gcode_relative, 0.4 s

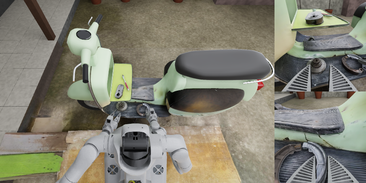R 486 -141 28, 82 7 -57, 10 -100 1, 27. L 353 167 203, 84 -22 -50, -25 -97 1, 44. Camera -185 -4 1423, 54 -1 -84, -1 -100 1

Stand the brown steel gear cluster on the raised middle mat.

T1 G91 G1 X-1.1 Y0.5 Z8.8 A0.1 B0.1 C0.1 S42.1
T2 G91 G1 X0.0 Y0.0 Z0.0 A0.0 B0.0 C0.0 S44.5
